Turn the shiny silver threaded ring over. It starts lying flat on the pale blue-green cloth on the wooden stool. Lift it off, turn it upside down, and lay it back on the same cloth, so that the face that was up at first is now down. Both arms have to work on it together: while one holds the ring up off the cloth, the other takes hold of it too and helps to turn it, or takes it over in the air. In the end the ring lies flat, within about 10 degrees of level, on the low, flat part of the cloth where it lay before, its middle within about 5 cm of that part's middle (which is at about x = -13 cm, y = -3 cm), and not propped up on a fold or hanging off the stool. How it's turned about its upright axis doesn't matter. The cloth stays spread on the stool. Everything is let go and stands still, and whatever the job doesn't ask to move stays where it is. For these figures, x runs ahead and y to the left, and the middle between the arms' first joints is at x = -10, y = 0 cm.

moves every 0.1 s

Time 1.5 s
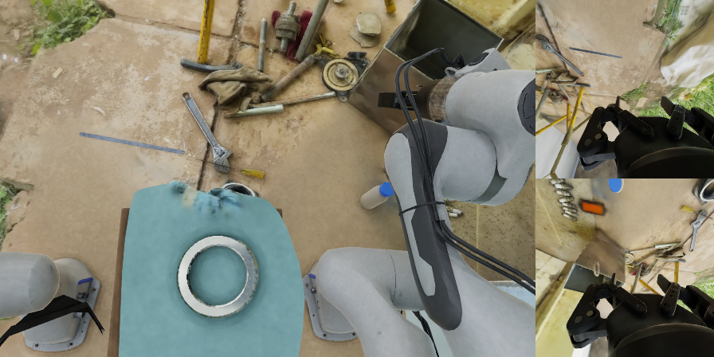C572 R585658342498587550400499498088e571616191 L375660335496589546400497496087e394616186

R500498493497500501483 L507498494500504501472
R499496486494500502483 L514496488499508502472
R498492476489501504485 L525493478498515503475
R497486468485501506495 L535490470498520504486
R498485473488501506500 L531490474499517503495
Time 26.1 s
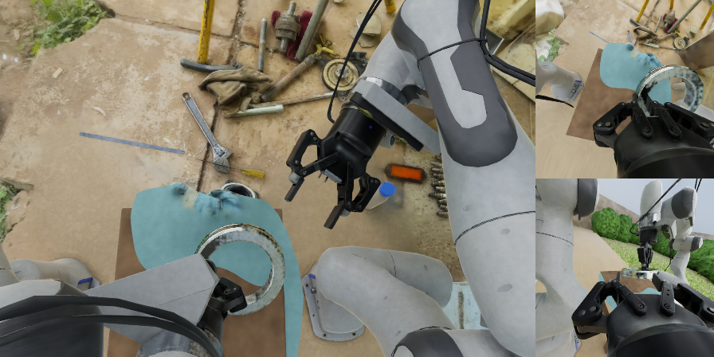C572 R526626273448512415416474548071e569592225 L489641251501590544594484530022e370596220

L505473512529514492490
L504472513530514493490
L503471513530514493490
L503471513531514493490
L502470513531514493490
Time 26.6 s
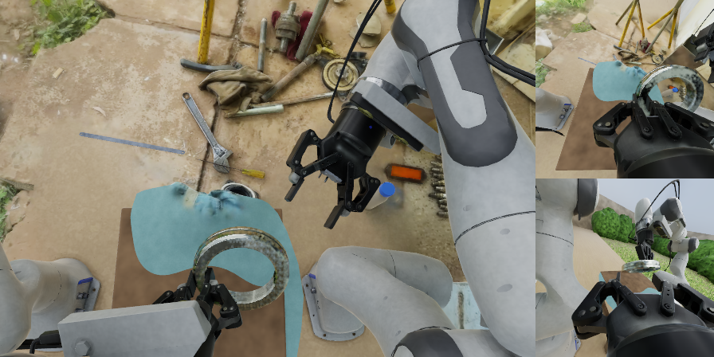C572 R526626273448512415416474548071e569592225 L490638254510574566596476512022e363600215

L502470513531514493490
L501469513531514493490
L500469514531514493490
L500469513531514494490
L499469513532514494490
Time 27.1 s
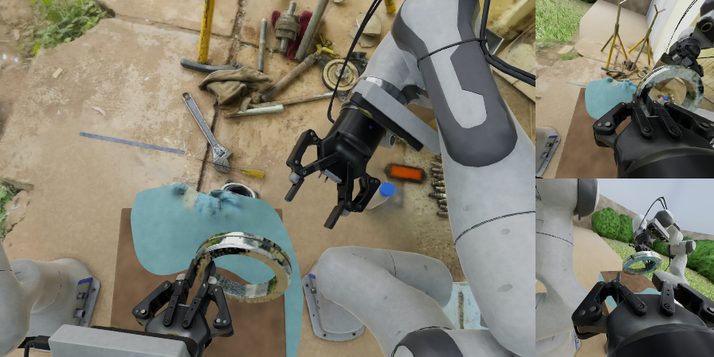C572 R526626273448512415416474548071e569592225 L490635257522553582596474491022e355606211

L498469513532514494490
L497469512532514494490
L496469512532513494490
L495470511532513494490
L494470510531513493490
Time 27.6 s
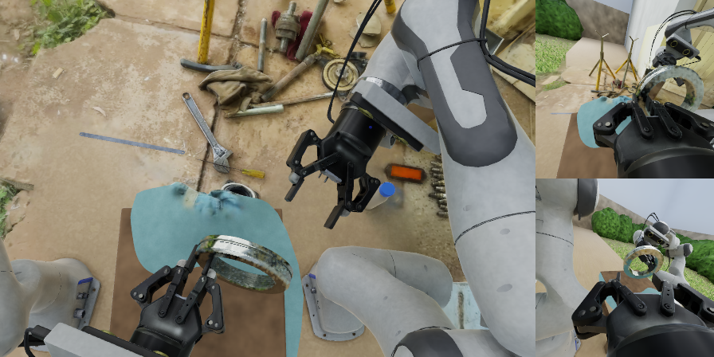C572 R526626273448512415416474548071e569592225 L491631262537524590592481467022e347615207

L493472509530512493490
L491473509528511492490
L491475506524509492490
L490476506521507493490
L490476506519506493490
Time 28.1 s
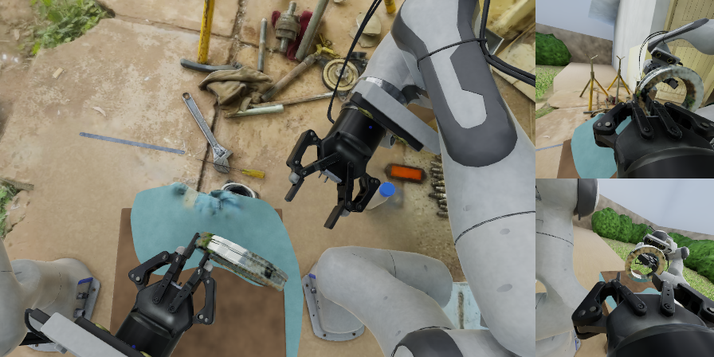C572 R526626273448512415416474548071e569592225 L491630266548502588587490452022e340623204

L490475505517505493490
L491476504514504493490
L492476502510502493490
L493476501508501493490e493518491
L494476501506500493490
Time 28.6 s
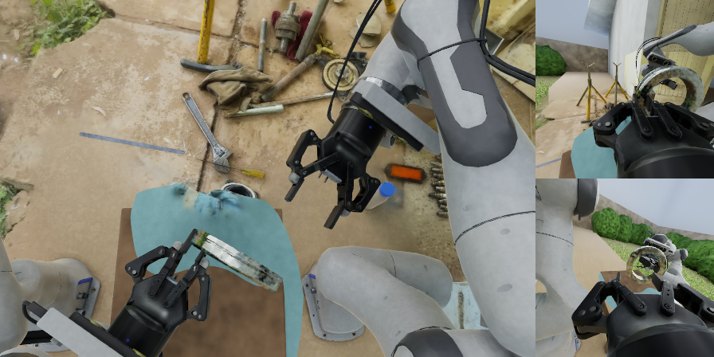C572 R526626273448512415416474548071e569592225 L490629267552495586585494448022e338627203

L494477500506500493490
L494478500505500493490
L494478500505500494490
L494478500505500494490
L494478500506500494490
L494478500506500494490
L494478500505500494490
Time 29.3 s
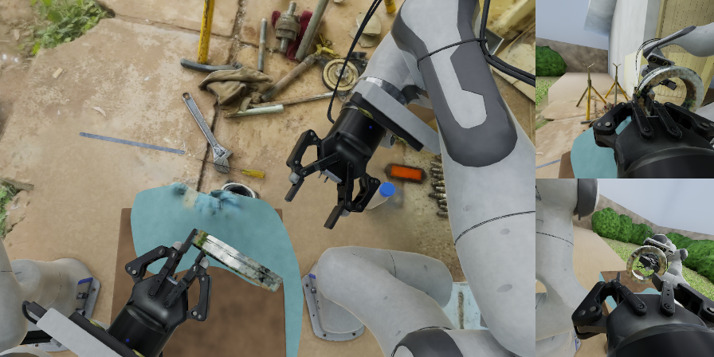C572 R526626273448512415416474548071e568593225 L490629267552494585585494448022e338628203

L494478500505500494490
L494478500505500494490
L494478500505500494490
R495501492500500500490 L494478500505500494490
R491502484499501500490 L494478500505500494490
R484503475498502501492 L494480500504500494490
R480503470497503502500 L495485501503500495490
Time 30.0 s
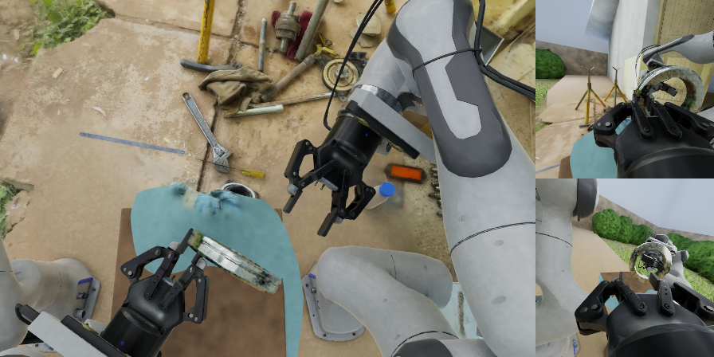C572 R524627269449510415416474547061e568594221 L489625266552489585585493448022e337629202

R477503466497503502500 L497491502502500497490
R476503465496504502500 L499497502
R476503464497504501500 L501500503
R477503466498503500500 L501501502
R483502474499503500500 L502501502
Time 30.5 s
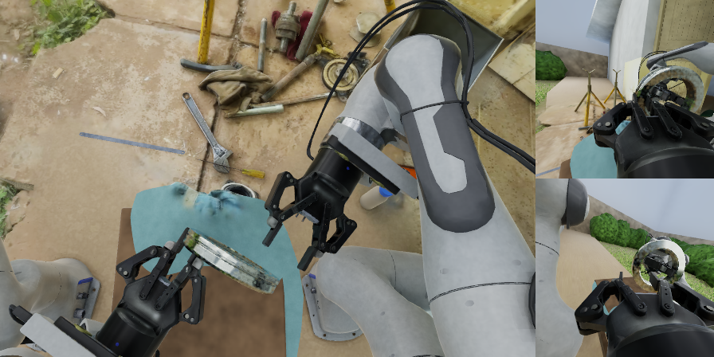C572 R517628257447506415417473550061e565601209 L488624266551487585585492447022e337631202

R485502477 L501500502
R487500480 L501500502
R487499482 L501500502
R488499484 L501500501
R490498487 L501500502
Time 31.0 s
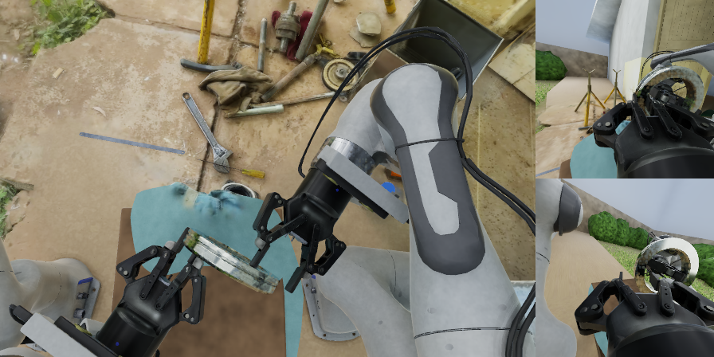C572 R513629250446507416418473551061e564607201 L488624266551487585585492447022e337631202

R491498488
R492497489
R493496490e494512489
R494496492e494510491
R495496493
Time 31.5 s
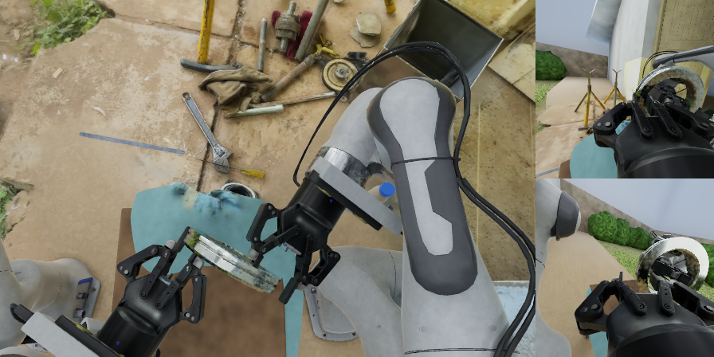C572 R511630247446507416418473551061e563611197 L488624267551487585585492447022e337631201

R495496495
R496495496499501500460
R497495498499501500460
R498495499498501500460
R498494499498500500460
